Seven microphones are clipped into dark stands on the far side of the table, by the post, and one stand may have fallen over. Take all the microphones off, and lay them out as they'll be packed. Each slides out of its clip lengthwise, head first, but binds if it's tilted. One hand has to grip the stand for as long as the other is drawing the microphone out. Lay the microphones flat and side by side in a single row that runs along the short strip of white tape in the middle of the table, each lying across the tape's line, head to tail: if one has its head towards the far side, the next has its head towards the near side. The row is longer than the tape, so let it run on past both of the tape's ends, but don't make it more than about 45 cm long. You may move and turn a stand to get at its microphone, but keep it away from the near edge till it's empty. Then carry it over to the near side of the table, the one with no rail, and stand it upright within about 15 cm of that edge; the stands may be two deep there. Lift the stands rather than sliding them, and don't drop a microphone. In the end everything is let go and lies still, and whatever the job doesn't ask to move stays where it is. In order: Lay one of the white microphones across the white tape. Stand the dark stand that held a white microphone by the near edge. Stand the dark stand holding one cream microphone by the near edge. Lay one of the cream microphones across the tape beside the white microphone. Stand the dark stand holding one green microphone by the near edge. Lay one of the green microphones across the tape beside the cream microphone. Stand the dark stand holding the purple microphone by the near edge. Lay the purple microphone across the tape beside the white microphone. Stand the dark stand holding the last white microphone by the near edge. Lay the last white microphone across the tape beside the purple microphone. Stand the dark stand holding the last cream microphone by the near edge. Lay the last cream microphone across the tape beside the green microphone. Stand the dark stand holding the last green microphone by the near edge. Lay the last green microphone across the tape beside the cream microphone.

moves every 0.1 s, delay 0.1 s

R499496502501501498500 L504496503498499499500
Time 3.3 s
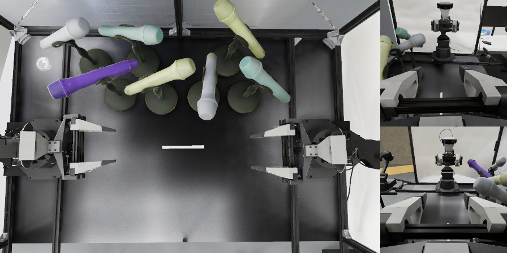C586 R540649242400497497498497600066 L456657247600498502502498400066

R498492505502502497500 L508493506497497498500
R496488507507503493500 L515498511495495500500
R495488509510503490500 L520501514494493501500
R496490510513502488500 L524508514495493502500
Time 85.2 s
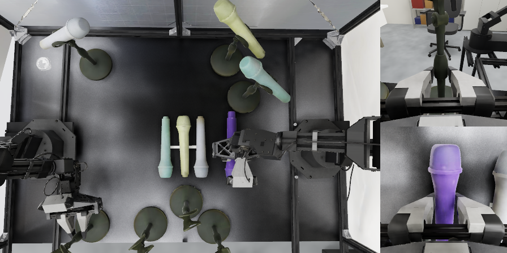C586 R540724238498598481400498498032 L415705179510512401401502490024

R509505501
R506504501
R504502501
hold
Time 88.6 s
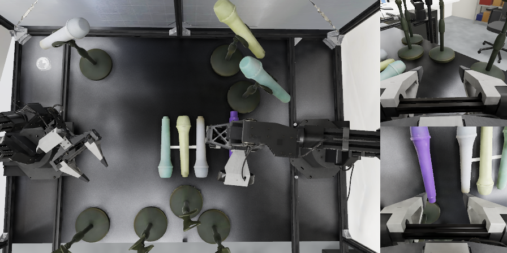C586 R530689250495600500400495508064 L431700229564516425424502436065

R476479514507504506500 L510498540499478500500
R476480513507503505500 L507499538499480501500
R477481511506503505500 L504500537499481501500
R478482512506503505500 L503501538500482501500
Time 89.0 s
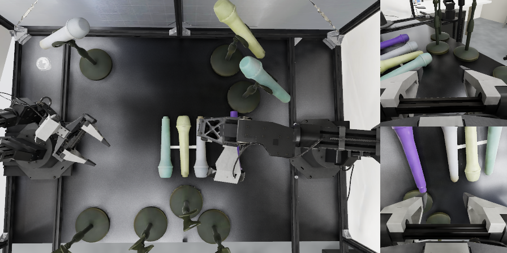C586 R524685255490599509401489513064 L434699242581515443442502419065

R478481512506504506500 L501503539500482502500
R478481511507504506500 L499503540500482502500
R476481511507504506500 L497504543500481503500
R475480512508504506500 L495504546499480503500
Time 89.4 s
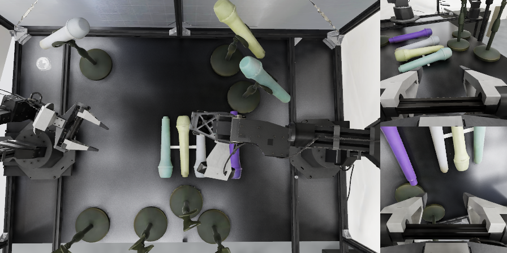C586 R518681260487598517403484517064 L435700254590517461460501408065

R475479512508504507500 L492505546498479503500
R475477513508504507500 L491505545498478502500
R475477513508504507500 L489505544498478501500
R475478513508505506500 L488504542499478500500
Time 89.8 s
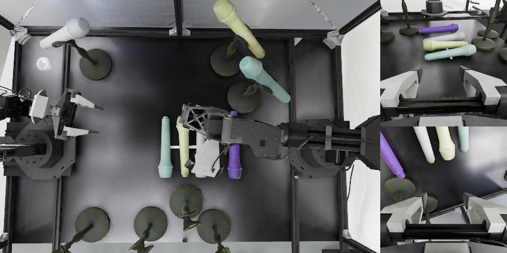C586 R511676265484595526405478521064 L432701269597519484484499401065

R475477513508506507500 L487503541499478499500
R476478512508506507500 L486503539499478499500
R476478512508506507500 L484503537498477498500
R475478512508506507500 L483503536499477498500
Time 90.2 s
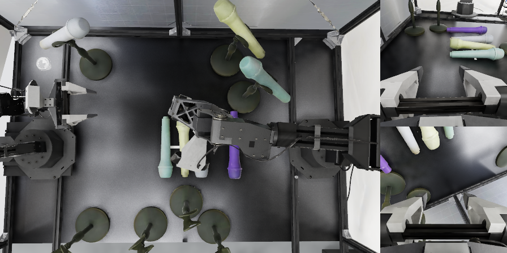C586 R504672270482591536408472526064 L428702282598518509509498400065

R475478512509506508500 L481502535499477498500
R475478512509506508500 L480502535500477497500
R475478511508506508500 L477502534501476498500
R475478511508506508500 L475502534501476498500
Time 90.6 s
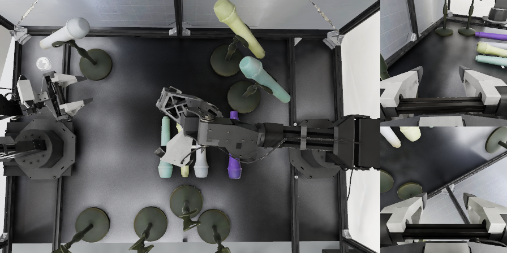C586 R496668275481587546412464530064 L423702294592515535536498407065

R482481506506504507500 L482501522500484499500
R484482505506503507500 L483502519500487499500
R484482504506503507500 L483502518501487499500
R483483503505503507500 L481502518501486500500
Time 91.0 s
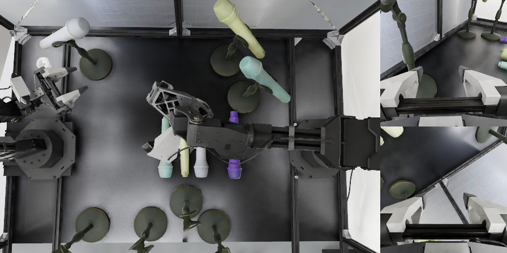C586 R491666278480582553416458533064 L417702303584513553553499415065

R488484502504502506500 L486502512500489500500
R490485501504501505500 L488502510501492500500
R490486501504501505500 L490502509501493500500
R491486500503501505500 L490501509501493500500
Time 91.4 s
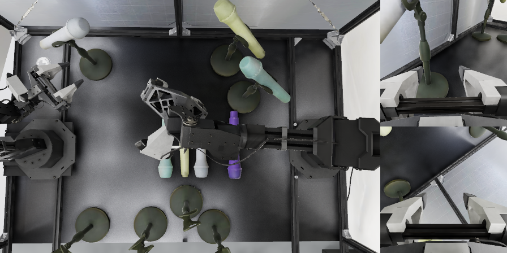C586 R488665280479579557418454534064 L413703308577513562563500422065

R492487500502501505500 L491501508501494500500
R492486500502501505500 L491502507500495500500
R492486500503501505500 L491502506500495500500
R492487500503501505500 L492501506500495501500
